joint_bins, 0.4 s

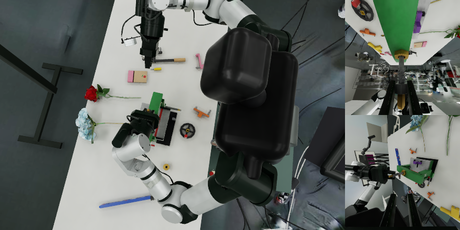R joints -50 -60 12 -95 -110 83 -61, 377 -142 394, -3 79 -61, 5 -61 -79, 21. L joints -46 38 -14 -109 80 85 -48, 342 36 324, -1 -71 -70, 100 -1 0, 22. Camera 198 234 1250, 5 -22 -97, -98 -22 0

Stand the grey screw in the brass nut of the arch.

128 128 128 128 128 128 128 62 129 127 127 129 127 127 130 0
